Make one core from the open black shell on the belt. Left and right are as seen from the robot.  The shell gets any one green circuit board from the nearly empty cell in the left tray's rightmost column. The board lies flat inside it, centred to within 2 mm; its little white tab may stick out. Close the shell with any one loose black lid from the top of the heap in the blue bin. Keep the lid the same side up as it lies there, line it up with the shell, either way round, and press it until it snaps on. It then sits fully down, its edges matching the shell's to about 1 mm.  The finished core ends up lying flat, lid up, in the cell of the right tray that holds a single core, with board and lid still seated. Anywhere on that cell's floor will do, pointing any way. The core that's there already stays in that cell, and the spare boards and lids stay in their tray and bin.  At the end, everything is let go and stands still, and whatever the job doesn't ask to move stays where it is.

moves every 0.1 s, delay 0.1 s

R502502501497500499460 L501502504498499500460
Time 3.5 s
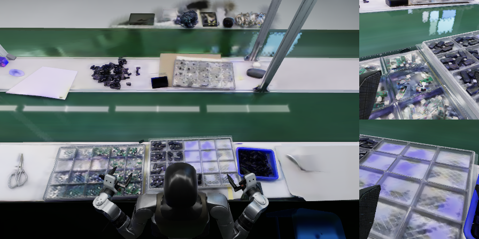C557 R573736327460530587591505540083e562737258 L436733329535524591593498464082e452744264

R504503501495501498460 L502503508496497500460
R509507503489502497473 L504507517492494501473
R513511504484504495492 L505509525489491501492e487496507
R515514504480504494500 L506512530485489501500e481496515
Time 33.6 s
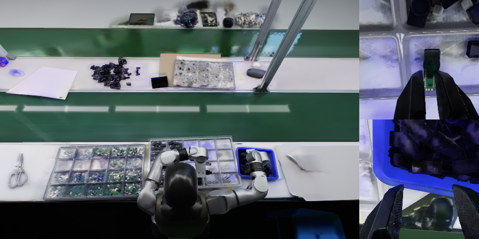C557 R600757333500600497599501513041e585704300 L531763341500600500400500501009e489705330

L498504497
L498504497
L499502497
L499502497
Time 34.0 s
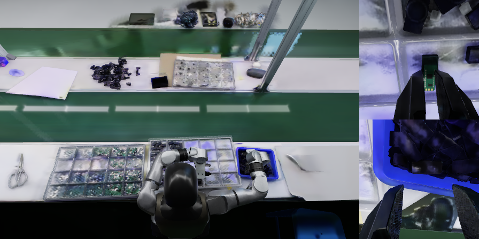C557 R600757333500600497599501513041e585704300 L530764340500600500400500501009e488704330

L499502497
L499502498
hold
hold
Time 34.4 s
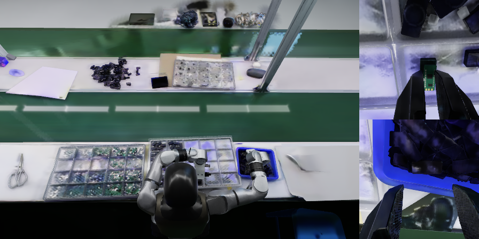C557 R600757333500600497599501513041e585704300 L530764339500600500400500502009e488704330

hold
hold
hold
hold
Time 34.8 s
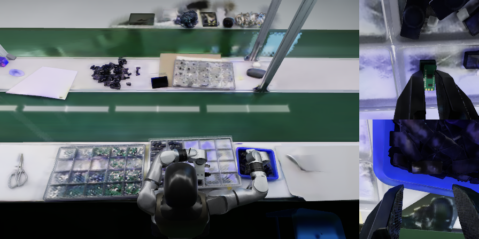C557 R600757333500600497599501513041e585704300 L530764339500600499400500501009e488704330

hold
L502498502
L503497503
L504497504
L502498502
L500499500
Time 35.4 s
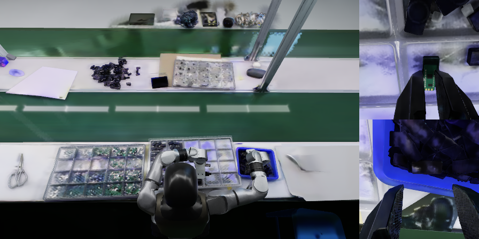C557 R600757333500600497599501513041e585704300 L530764340501600499400501501009e488704330

L499500498
L499501497
L499501498
hold
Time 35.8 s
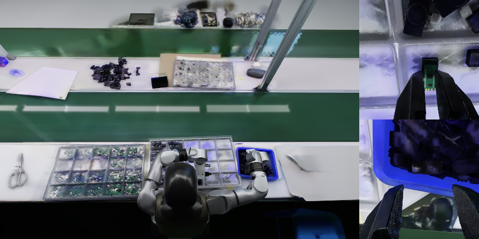C557 R600757333500600497599501513041e585704300 L530764339500600499400500501009e488704330

hold
hold
L499500500500501500514
L500500500500501500506
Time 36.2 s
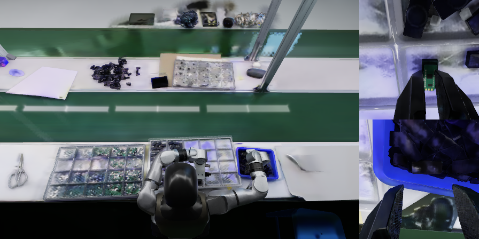C557 R600757333500600497599501513041e585704300 L530764339500600499400500501010e488704330

hold
hold
hold
hold
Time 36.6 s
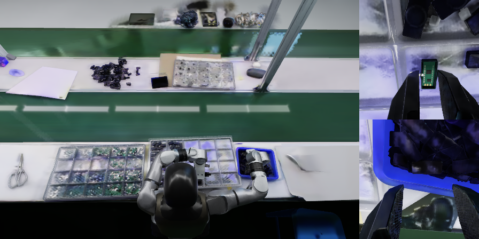C557 R600757333500600497599501513041e585704300 L530764339500600499400500502015e488704330

hold
L500492501
L500484501
L497480500499499500500
L495481497498498499500
L487475496494495498500
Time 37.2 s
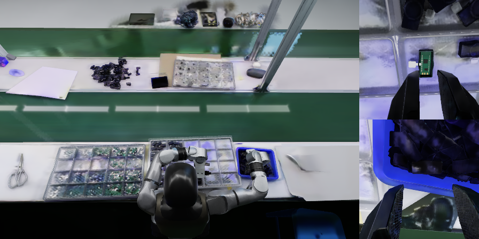C557 R600757333500600497599501513041e585704300 L529759340500600499400500501015e485700331

L480468496491493497500
L474464495486490496500
L471463492483489495500e467476500
L470462492482489495500e467476496
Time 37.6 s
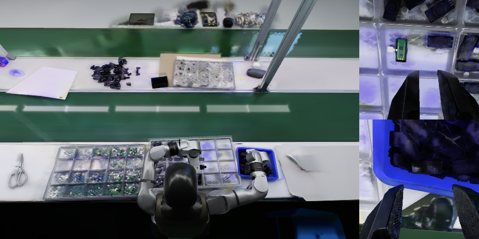C557 R600757333500600497599501513041e585704300 L519748340504599487401503488015e475695332

L469463491482489496500
L468465490481488496500
L468463492482488495500
L471462493483489494500
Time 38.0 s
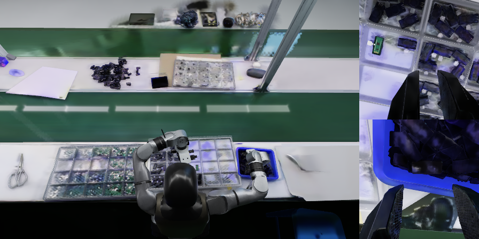C557 R600757333500600497599501513041e585704300 L506735339511594468404501470015e465687330

L473463495484489495500
L478474496487490496500
L483484499489491496500
L490494500493494498500e511486494
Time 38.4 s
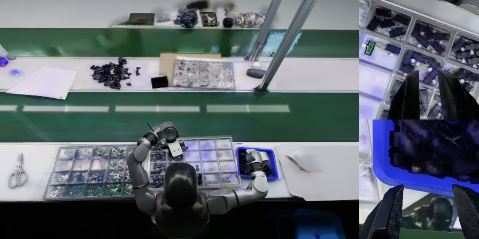C557 R600757333500600497599501513041e585704300 L498724337518588455408499462015e463677325

L494496503497496498500
L497499504499496498500
L499499503e496502500
L500499503e495502500
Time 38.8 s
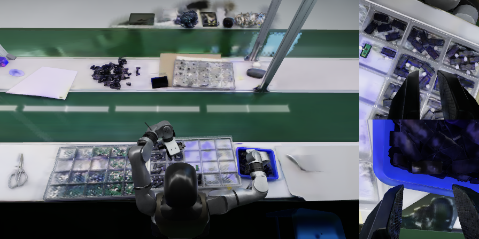C557 R600757333500600497599501513041e585704300 L497724337520586453409499459015e466675324

L500499503
hold
hold
hold
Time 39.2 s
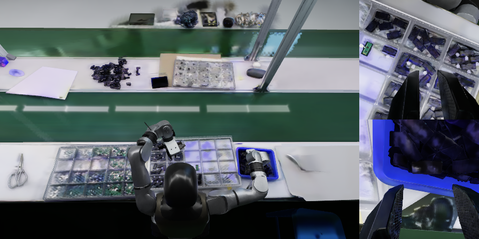C557 R600757333500600497599501513041e585704300 L497724338521586454409500458015e465675324

hold
hold
hold
hold
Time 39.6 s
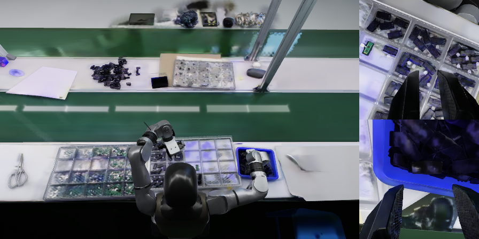C557 R600757333500600497599501513041e585704300 L497724338521586454409500458015e466675324

Le496502500
Le496502500
R500502500
R500504501
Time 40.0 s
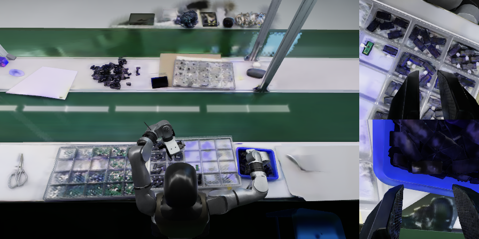C557 R600757333500600497599501513041e585704300 L497724338521586454409500458015e466675324

R500506501
R500507501
R501507501
R501506501
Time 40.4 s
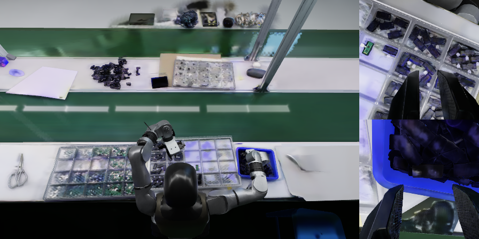C557 R600759334499600497599501513041e585705300 L497724338521586454409500458015e466675324

R501506500
R501507500
R501508500
R501506500
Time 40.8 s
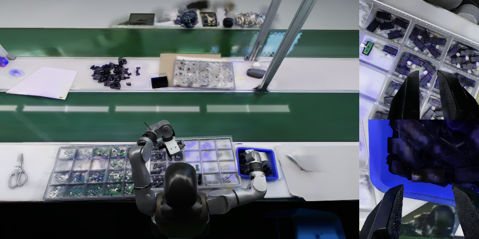C557 R600761334499600497599501513041e585706301 L497724338521586454409500458015e466675324

R501506500
R501507500
R501508499
R501506499
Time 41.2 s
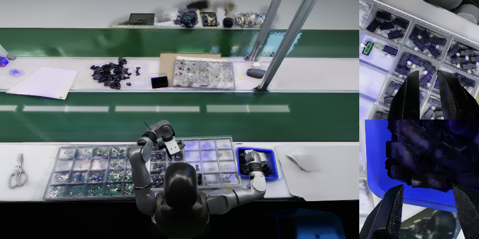C557 R600763335499600497599501513041e585708301 L497724338521586454409500458015e466675324

R501506499
R500507499
R500507499
R500506500
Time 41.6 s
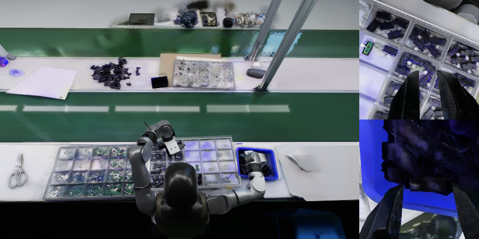C557 R600764334499600497599501513041e585709301 L497724338521586454409500458015e466675324

R500505500
R501506499e500498500
R501506499e500498500
R500500500500500500500
